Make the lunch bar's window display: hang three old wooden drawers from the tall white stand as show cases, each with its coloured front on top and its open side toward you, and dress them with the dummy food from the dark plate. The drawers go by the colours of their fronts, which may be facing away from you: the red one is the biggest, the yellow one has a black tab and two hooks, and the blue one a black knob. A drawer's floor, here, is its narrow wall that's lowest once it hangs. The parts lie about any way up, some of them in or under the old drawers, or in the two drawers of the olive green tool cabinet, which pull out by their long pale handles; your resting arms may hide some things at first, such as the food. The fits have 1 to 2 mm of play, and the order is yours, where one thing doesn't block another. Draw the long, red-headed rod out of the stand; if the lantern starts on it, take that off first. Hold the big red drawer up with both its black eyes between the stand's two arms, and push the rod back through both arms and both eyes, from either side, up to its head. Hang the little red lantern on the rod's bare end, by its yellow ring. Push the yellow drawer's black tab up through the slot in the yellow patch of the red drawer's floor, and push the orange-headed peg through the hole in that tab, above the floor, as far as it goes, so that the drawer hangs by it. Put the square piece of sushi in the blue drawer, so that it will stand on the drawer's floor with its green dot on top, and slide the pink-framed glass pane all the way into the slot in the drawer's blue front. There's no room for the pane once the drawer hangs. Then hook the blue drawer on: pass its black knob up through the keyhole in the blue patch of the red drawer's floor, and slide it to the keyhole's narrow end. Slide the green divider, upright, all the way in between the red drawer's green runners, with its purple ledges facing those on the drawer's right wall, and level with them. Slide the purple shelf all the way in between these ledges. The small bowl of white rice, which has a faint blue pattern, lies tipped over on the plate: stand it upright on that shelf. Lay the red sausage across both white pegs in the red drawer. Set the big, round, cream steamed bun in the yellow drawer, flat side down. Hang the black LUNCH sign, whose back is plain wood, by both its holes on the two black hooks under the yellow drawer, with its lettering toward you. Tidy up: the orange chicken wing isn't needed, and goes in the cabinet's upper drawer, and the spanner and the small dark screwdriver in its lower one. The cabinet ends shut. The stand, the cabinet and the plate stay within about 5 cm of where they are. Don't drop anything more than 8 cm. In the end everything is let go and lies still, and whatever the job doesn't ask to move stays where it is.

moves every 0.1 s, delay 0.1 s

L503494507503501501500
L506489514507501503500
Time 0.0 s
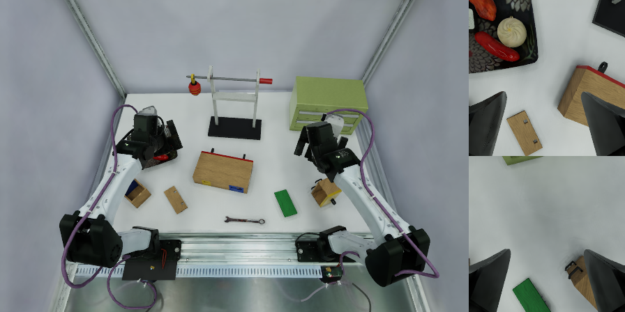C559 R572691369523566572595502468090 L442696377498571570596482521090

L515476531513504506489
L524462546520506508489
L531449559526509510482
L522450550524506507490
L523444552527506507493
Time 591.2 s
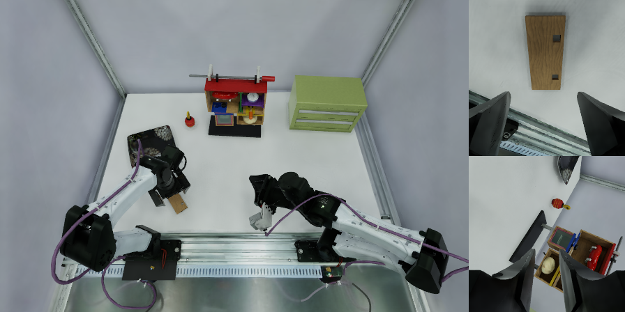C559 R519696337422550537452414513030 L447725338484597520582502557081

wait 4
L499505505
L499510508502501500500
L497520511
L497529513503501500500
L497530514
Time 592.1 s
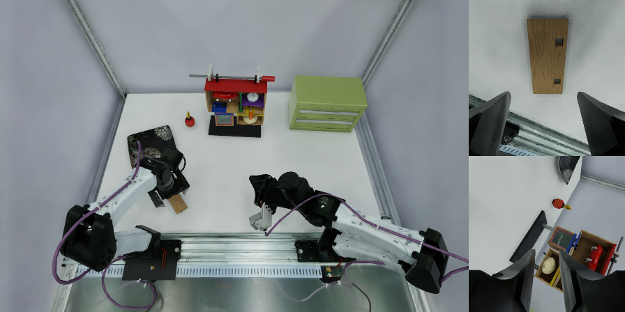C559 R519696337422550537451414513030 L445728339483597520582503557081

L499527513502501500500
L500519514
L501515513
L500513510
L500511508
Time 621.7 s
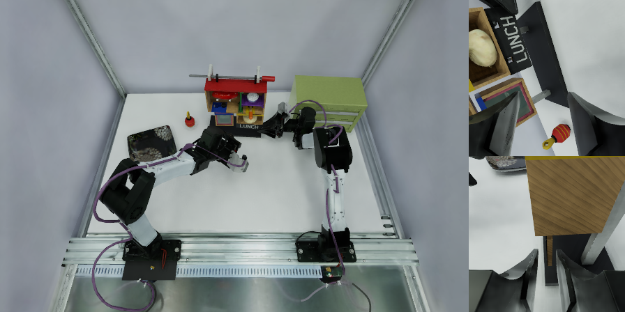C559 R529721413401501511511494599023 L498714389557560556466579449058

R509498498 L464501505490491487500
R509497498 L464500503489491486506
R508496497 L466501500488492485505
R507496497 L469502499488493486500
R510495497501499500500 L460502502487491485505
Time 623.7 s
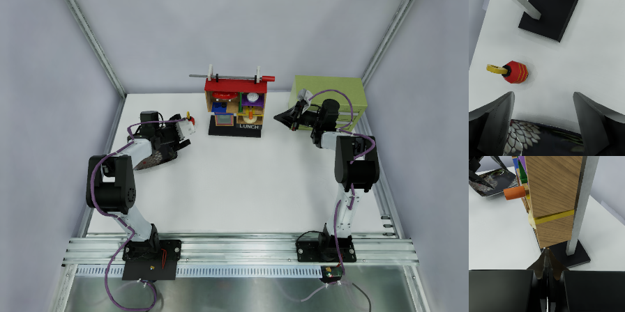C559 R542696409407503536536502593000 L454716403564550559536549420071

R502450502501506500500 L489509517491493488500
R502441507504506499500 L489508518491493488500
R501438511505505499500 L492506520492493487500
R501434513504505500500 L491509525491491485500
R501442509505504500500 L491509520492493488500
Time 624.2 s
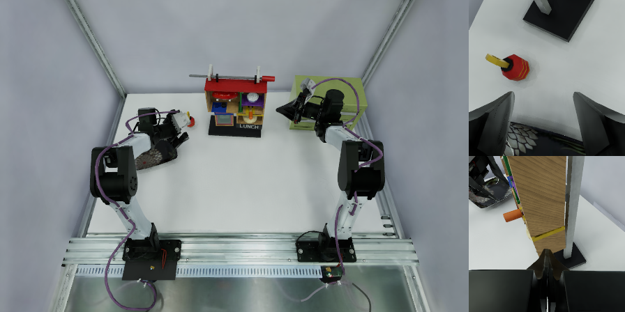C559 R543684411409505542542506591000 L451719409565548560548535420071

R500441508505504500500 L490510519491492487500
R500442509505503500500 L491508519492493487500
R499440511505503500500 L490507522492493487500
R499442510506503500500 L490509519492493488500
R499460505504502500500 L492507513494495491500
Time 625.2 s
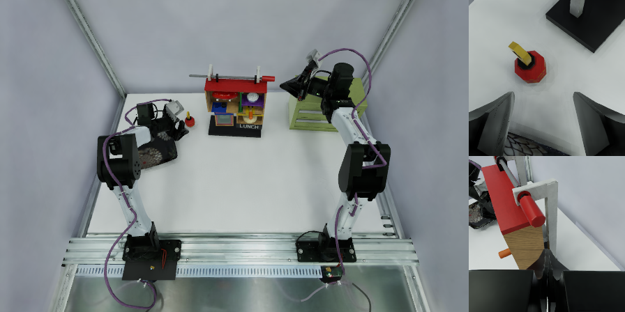C559 R544662418412504547547502588000 L448724421565544562564512424071

R499479504504500500500 L492506511496496493500
R499482503504500500500 L492505510497497494500
R498484502504500500500 L491506511497497495500
R498485500504500500500 L491507511497497495500
R498484500504500500500 L491507509498498496500
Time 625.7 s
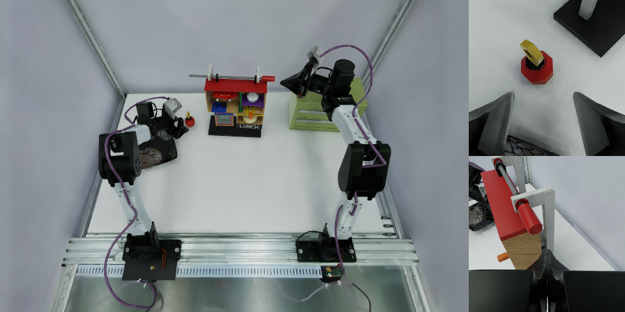C559 R544660419412504547548502588000 L447726424564544563567506426071

R498484500505500500500 L493506506498498496500
R499485500504500500500 L493504504499499497500
R499489500503500500500 L494502504499499497500
R499492500 L494503504
R499496499 L494503504
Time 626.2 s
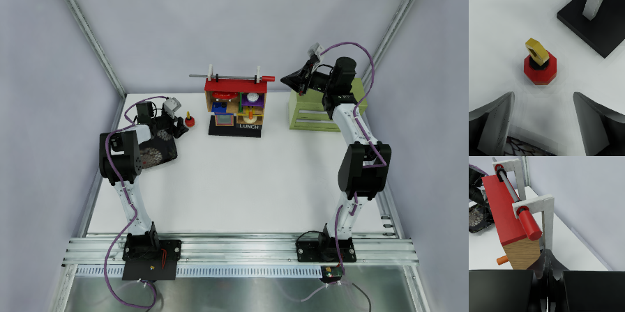C559 R544657420412502548548499588000 L446726425564543563568504427071

R499498499 L494503503
L496503501
hold
L501499501
L501499501
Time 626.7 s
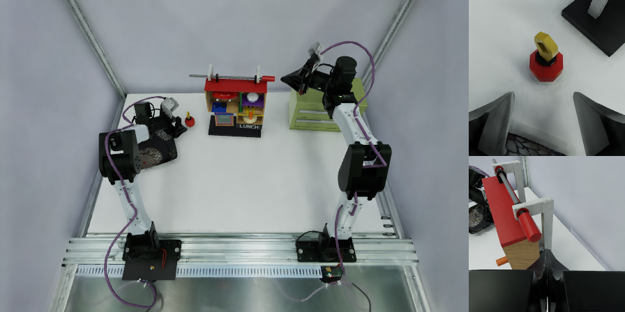C559 R544656420412502548548499588000 L444727425565543563569502428071

hold
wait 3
R498499499 L508504505
R497499500 L514506510500499500500
R493499500 L519509515
R490499500 L522511517
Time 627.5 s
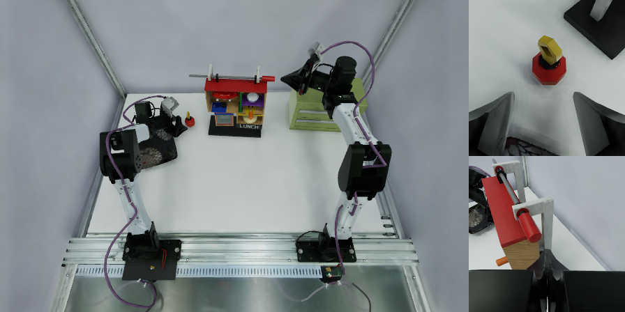C559 R543656420412502548548499588000 L445728427565542563569502428071

R488500499 L521509516
R487500500 L515507515
R491500500 L509505512501497502500
R494500500 L505503511501497502500
R496500501 L504503508501497502500
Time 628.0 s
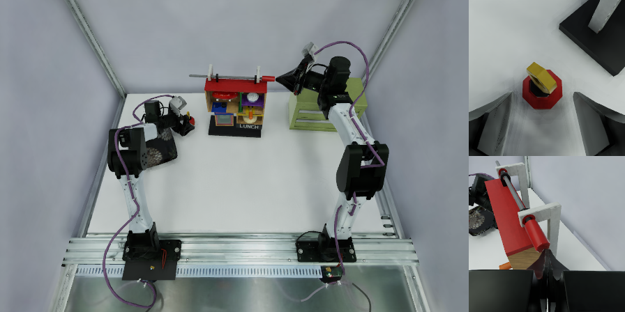C559 R539656419412502547547499588000 L452732431567541562568500427071

R497500501 L504502507501498503500
R496500501 L503501505501498503500
R496500500 L503501504500498503500
R495500500 L502501503500498503500
R494500500 L501502503500498502500
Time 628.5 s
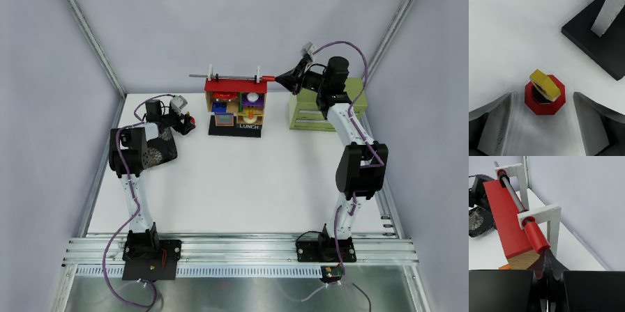C559 R538656420412502548548499588000 L452732433566541563568501427071

R493500500 L501502502500498502460
R492500499 L501502501500498501460
R491500499 L499502501500499501460
R490500498 L499501500500499500460
R490500498 L499501499499500500460
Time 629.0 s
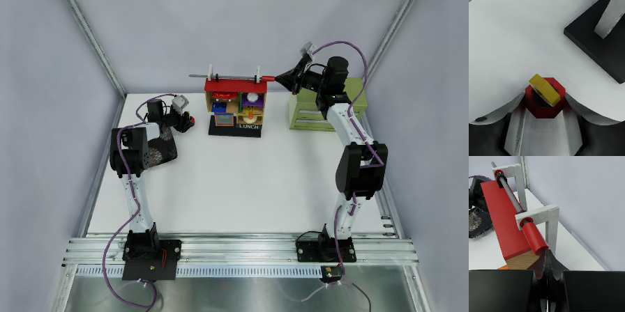C559 R538656420413502549549499587000 L453732434565542564569503428041

R489500498 L499501499499500500460
R490500497
R491500497
R491500497 L500499498
R491500497 L500496498
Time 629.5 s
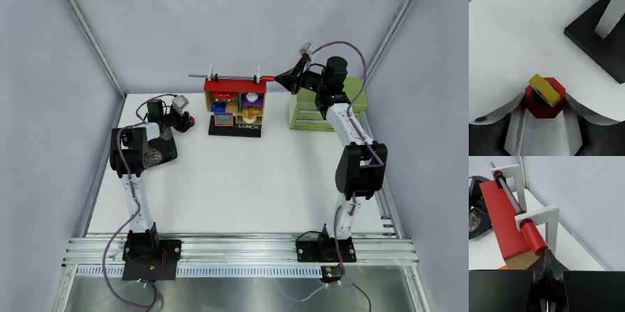C559 R538656420413502550550499587000 L453732434565542564569503428041

R492500497 L500487497
R494500498 L500480497
R496500498 L500479497
R497500499 L500474498
R497500499 L500470498
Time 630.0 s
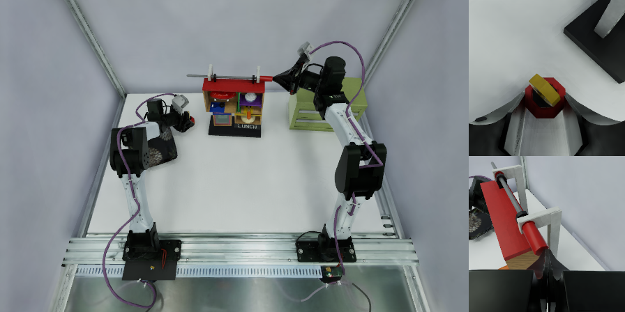C559 R536656420413502550550499587000 L453732433564543563570501428041

R497500499 L500470498
R498500499 L500467499
R498500499 L500463500504500500490
R498500499 L500462502505500500490
R498500499 L500460503506500500490
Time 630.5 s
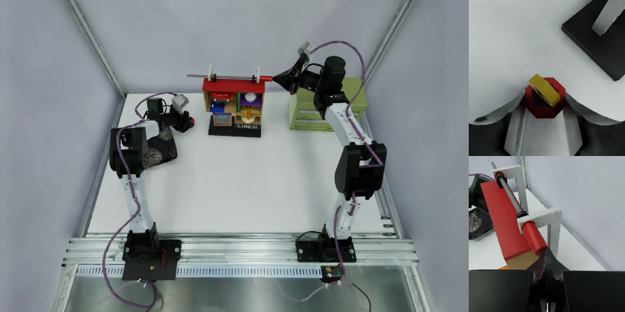C559 R536656420413502550550499587000 L453732432564546562570498428041

R498500499 L501459504506501500490
R498500499 L501459503506501500490
R498500499 L501461502506501500490
R498500499 L501464501506501500490
R498500499 L501467501506501500490
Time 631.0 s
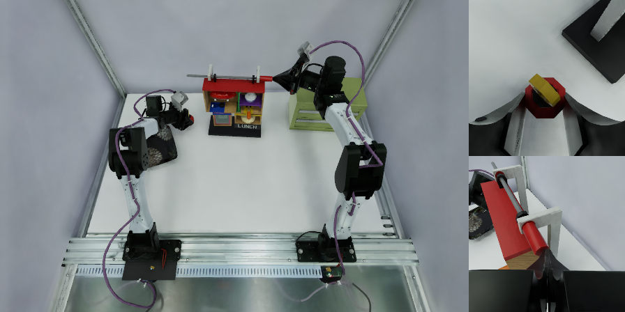C559 R536656420413502549549499587000 L453728433564546562570499429041

R498500499 L501468502506501500490
R498500499 L501468502506501500490
R498500499 L501468502506501500490
R498500499 L501470503506501499490
R498500499 L501477502505501499490
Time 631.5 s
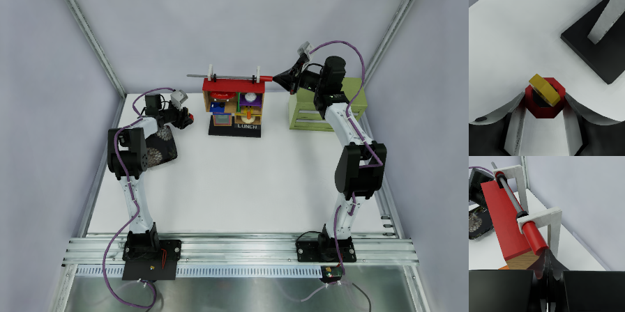C559 R536656420413502549549499587000 L453724433564545563570500429041

R498500499 L501490501
R498500499 L501502499
R498500499 L501507498
R498500499 L501507498
R498500499 L501507498
R498500499 L501507498
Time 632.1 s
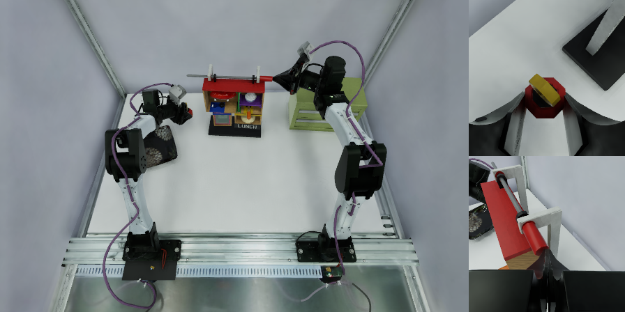C559 R536656420413502549549499587000 L453718434564542565570503429041

R498500499 L501507499
R498500499 L500507499
R498500499 L500507499
R498500499 L500507499
R498500499 L500507499
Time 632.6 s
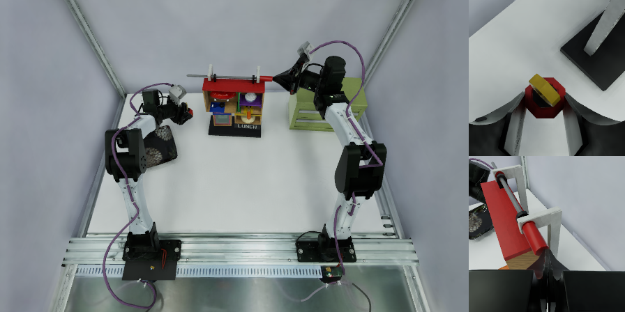C559 R536656420413502549549499587000 L453718434565541564569503428041

R498500499 L500508499
R498500499 L500508499
R498500499 L500508499
R498500499 L500507498
R498500499 L499505498
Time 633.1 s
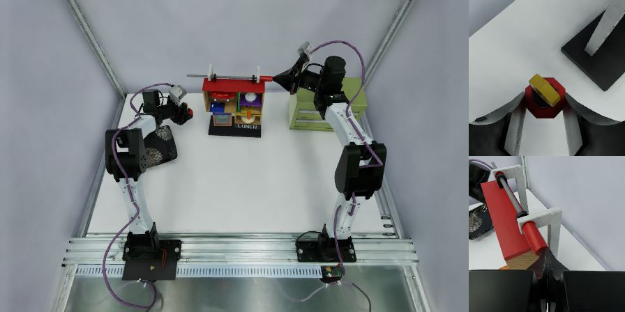C559 R536656420413502549549499587000 L453719434565541564569503428041

R498500499 L500503499
R498500499 L500501499
R498500499
R498500499
R498500499 L498496496499499500490
R498500499 L496491493498499500490
R498500499 L496477487
R497500499 L498460482498499500490
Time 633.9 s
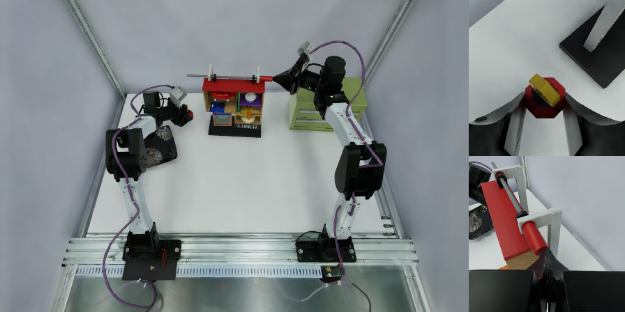C559 R536656420413502549549499587000 L453721433565543563569501428041

R497500499 L499452481
R497500499 L499438481
R496500499 L499434481502500501490
R496500499 L499438479
R496500499 L499437482
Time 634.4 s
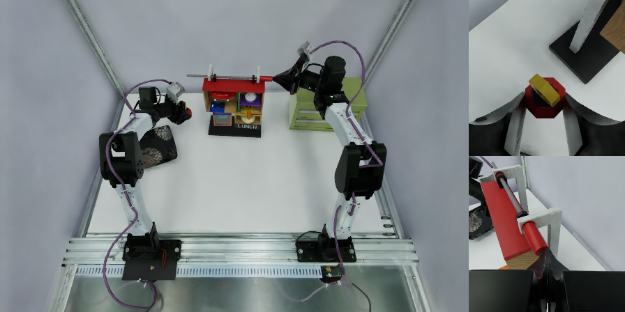C559 R536656420413502549549499587000 L453710427565545562569499428041

R496500499 L499431487501501500490
R496500499 L499429491503502500490
R496500499 L500426495504503500490
R496500499 L500428496504503500490
R496500499 L499431498504503500490
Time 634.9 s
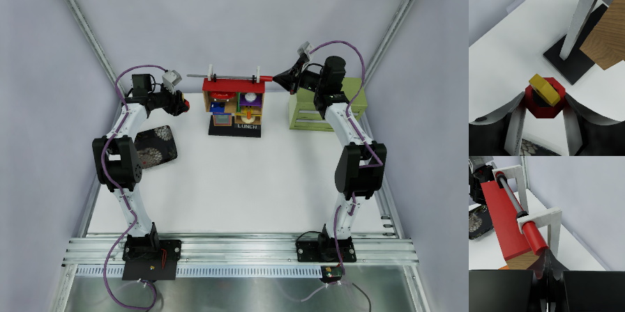C559 R536656420413502549549499587000 L454693425566545560568497427041

R496500499 L498451496503502500490
R496500499 L501467496500502500490
R496500499 L502481497498502501490
R496500499 L503478500
R496500499 L503477500502502501490
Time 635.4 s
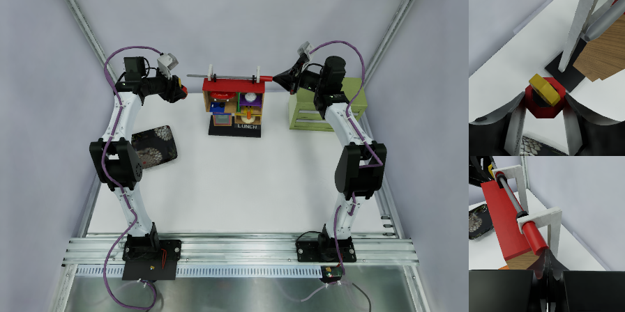C559 R536656420413502549549499587000 L455677427567543561567500426041

R496500499 L506481498
R496500499 L507486498
R496500499 L508486499502501501490
R496500499 L511487499
R496500499 L513488498
